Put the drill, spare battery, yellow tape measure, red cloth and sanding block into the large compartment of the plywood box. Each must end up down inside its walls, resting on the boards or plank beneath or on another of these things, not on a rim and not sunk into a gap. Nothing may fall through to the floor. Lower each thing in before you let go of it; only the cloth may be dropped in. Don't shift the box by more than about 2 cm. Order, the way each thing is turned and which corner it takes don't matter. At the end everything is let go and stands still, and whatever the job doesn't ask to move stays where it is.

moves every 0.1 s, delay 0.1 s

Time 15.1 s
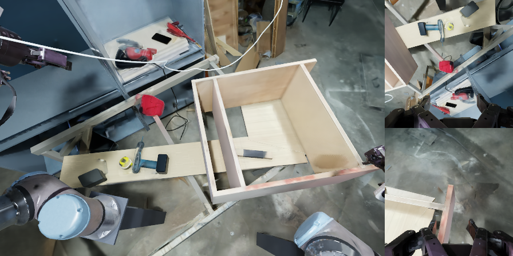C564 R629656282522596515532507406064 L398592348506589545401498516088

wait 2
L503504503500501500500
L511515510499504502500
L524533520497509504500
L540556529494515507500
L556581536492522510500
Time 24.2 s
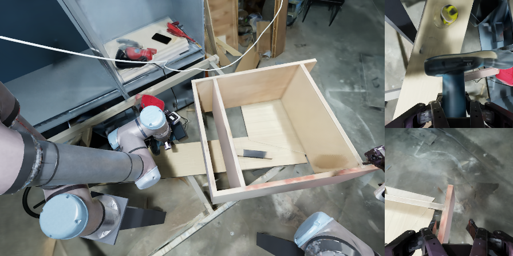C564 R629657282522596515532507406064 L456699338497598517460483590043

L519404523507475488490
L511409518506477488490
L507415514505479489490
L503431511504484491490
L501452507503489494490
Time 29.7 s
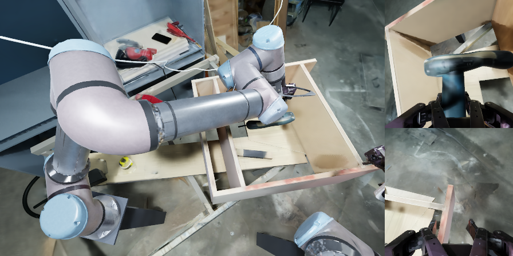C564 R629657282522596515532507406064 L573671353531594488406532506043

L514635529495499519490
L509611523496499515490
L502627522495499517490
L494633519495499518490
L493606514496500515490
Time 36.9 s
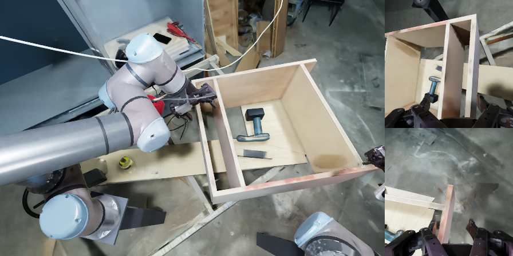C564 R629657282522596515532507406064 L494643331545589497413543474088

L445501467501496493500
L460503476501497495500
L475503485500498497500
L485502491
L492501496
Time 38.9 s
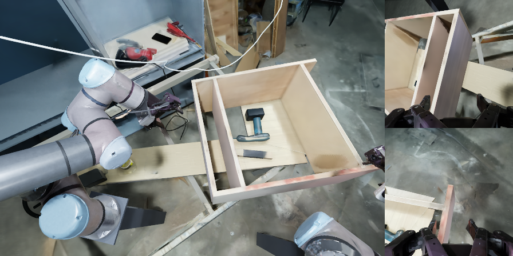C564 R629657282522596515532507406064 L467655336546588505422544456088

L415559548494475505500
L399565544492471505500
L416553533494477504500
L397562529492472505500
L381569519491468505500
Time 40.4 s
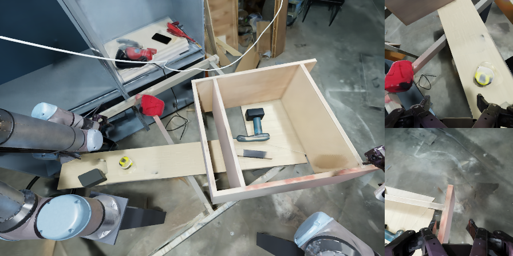C564 R629657282522596515532507406064 L375708340527595513487517402088

L430544431491472498500
L436543423491471497500
L440544415491469496500
L448542411491469496500
L459537415492472496500
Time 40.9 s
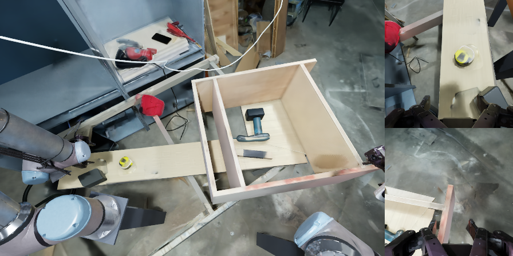C564 R629657282522596515532507406064 L354721318526596512518508402088

L470531424493475496500
L480524437494480497500
L487517454496485497500
L493511470497491498500
L496506483499495499500
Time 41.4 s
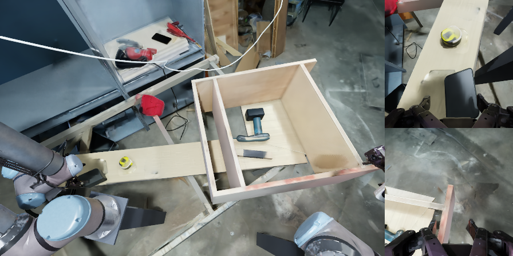C564 R629657282522596515532507406064 L347729299527596512539501408088

L498504491
L499502496
L500501498
hold
hold
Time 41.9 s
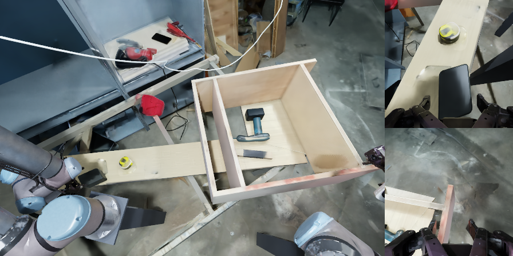C564 R629657282522596515532507406064 L346730296527596512541500409088

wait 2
L503505501
L506510501499499500500
L509515502
L510518502499498500500
L508514502
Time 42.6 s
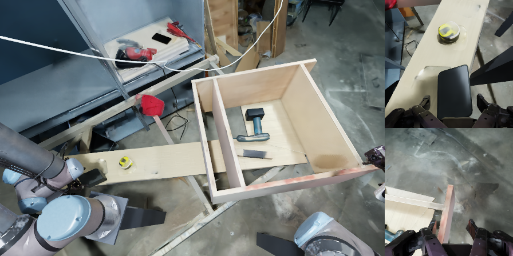C564 R629657282522596515532507406064 L348733297527596512542500409088

L507515502
L506515502
L504512502
L504512502
L503512502
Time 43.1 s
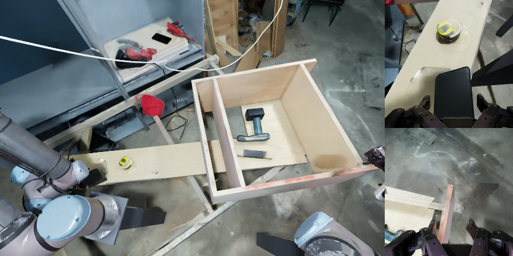C564 R629657282522596515532507406064 L350737297527596512543499410088

L503512502
L503512503
L502512503
L502509503
L501507502500500500460
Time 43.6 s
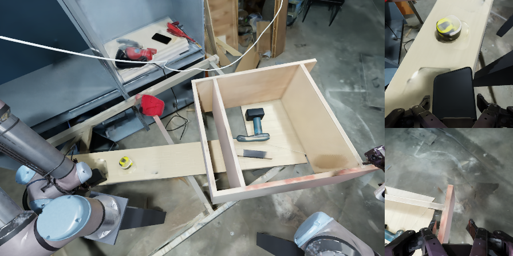C564 R629657282522596515532507406064 L351740297527596512543499410088

L501506502500500500460
L501504501500500500460
L500503501
L500501501500500500460
L500501501500500500460
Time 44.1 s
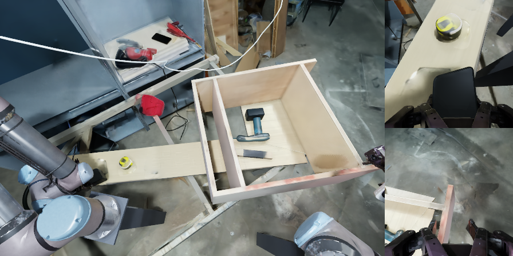C564 R629657282522596515532507406064 L351742298527596512543499410071

L500500501500500500460
L500500501500500500460
L500495501
L500490501
L500485501
L500481501
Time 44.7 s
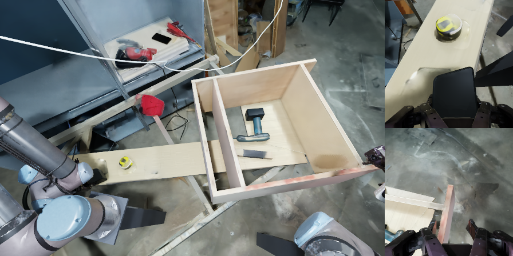C564 R629657282522596515532507406064 L351741298527596512542499409071

L500484501
L500488501
L500493500
L500496500
L500498500
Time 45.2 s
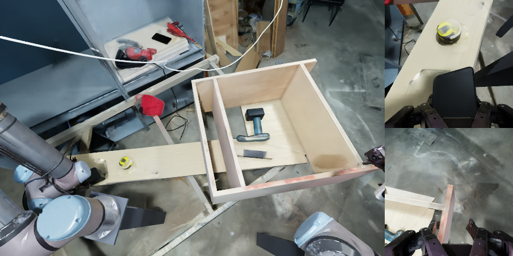C564 R629657282522596515532507406064 L351737298527596512542499409071

hold
hold
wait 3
L500499503
L501498509501503501490
L503495520501506502490
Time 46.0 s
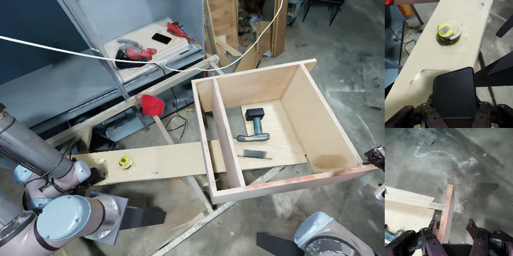C564 R629657282522596515532507406064 L351736298527596512542499409071

L507492534502511503490
L512488549503516504490
L520483564504520504490
L530478577505525505490
L542472587506528505490
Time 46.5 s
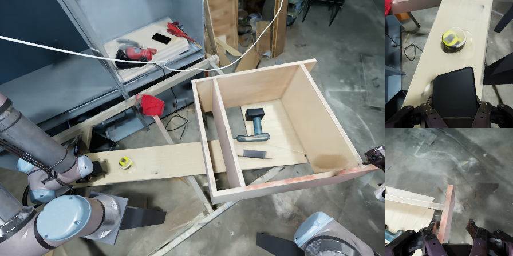C564 R629657282522596515532507406064 L355733311525596511529503404071

L558465595507532506490
L575457599508535506490
L563465577506528505490
L578459575507529504490
L594452572508531504490
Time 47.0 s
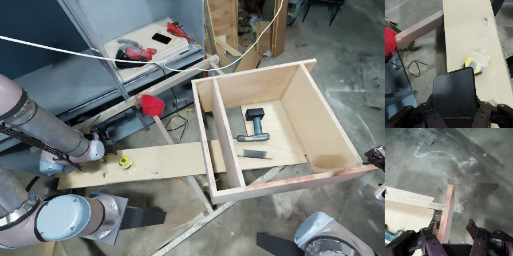C564 R629657282522596515532507406064 L372723337523597510497511401071

L579460555507525503490
L598451554508529502490
L615443548509531502490
L595453536507525501490
L614444529508529501490
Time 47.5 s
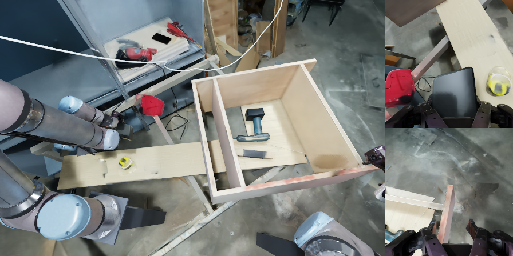C564 R629657282522596515532507406064 L401708354523597510467518407071

L627436518509531500490
L604447511508525500490
L618438500509528499490
L626432486509530498490
L601444486507524498490
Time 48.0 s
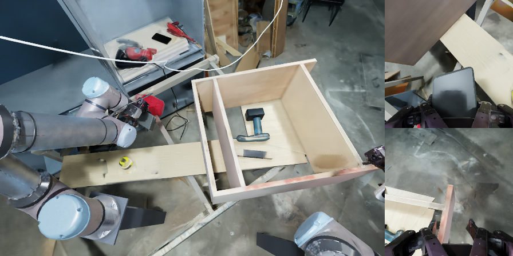C564 R629657282522596515532507406064 L435691358527596511443525422071

L609437473507527498490
L609433461507527497490
L586446466506522498490
L589442456506523497490
L585441449506523497490
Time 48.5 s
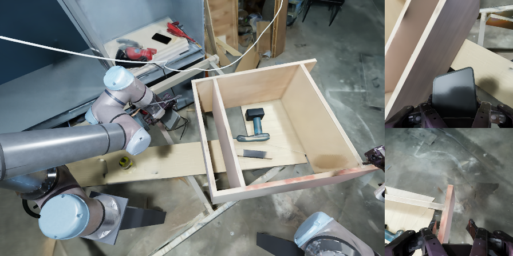C564 R629657282522596515532507406064 L466673348532594510425531442071

L584438441506524496490
L578439438506523496490
L566444441505521496490
L552454449504517497490
L537466461503512497490
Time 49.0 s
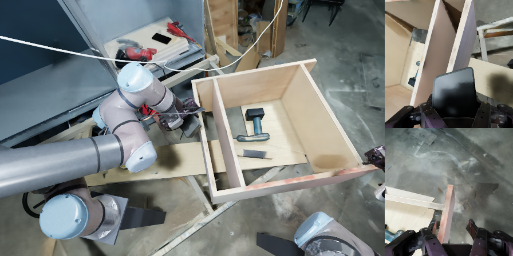C564 R629657282522596515532507406064 L488656331537593507415537462071

L523478475502508498490
L514487486501505499490
L508492493
L504496497
L503497499
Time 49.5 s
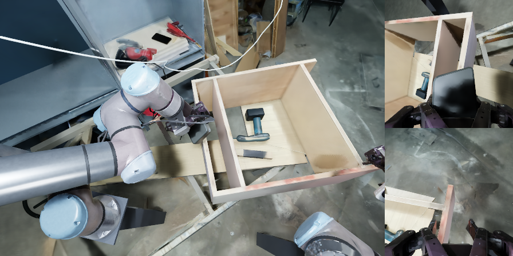C564 R629657282522596515532507406064 L494651325539592506413539469071

L502498500
L502498500
hold
hold
hold
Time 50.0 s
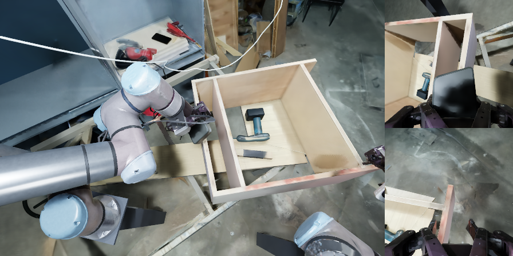C564 R629657282522596515532507406064 L494651325539592506413539469071

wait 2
L503501501
L512500504499498500490
L528500508498497500490
L547501513496495501490
L568504518494493502490
L588510521492492502490
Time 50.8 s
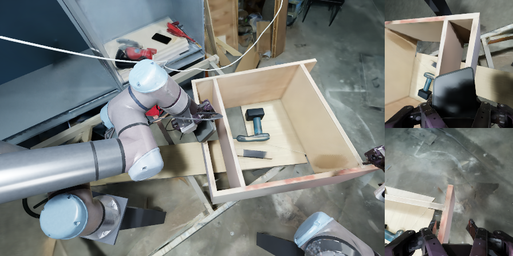C564 R629657282522596515532507406064 L502650327539592505414538466071

L605519524490490503490
L620530525488489504490
L595527520491491503490
L602539519490490504490
L609552518489489504490
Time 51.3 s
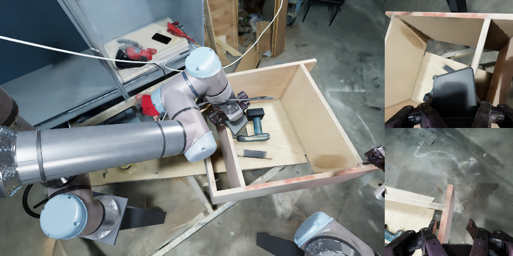C564 R629657282522596515532507406064 L533656334535593499417531454071

L621570517488487505490
L597560512490489504490
L600574510490489505490
L599587506490488505490
L577572504492491504490
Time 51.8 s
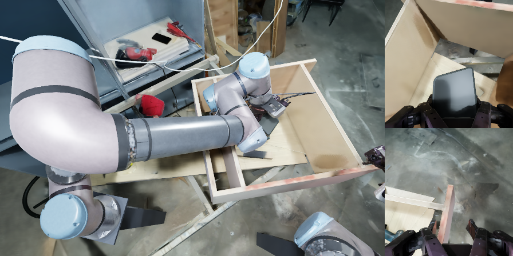C564 R629657282522596515532507406064 L565675338532595493422522442071

L580587500491489505490
L577599497491489506490
L560581496492491505490
L559592493492490505490
L554598490492490505490
